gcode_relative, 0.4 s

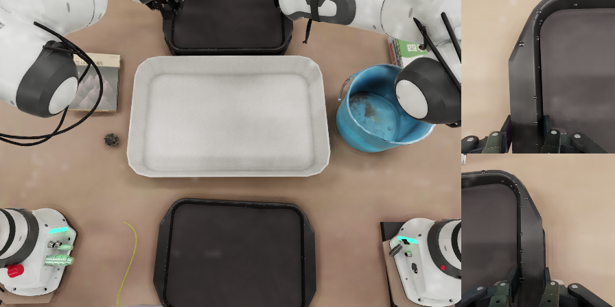R 747 -170 58, 28 10 -95, 4 -100 -9, 33. L 730 227 55, 19 1 -98, 3 -100 -1, 38. Camera 1 3 860, 28 1 -96, 2 -100 0

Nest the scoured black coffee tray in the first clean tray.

T1 G91 G1 X-3.0 Y-0.3 Z-8.4 A0.0 B0.0 C0.0 S0.1
T2 G91 G1 X-3.1 Y-0.2 Z-8.8 A-0.2 B0.2 C-0.3 S0.4
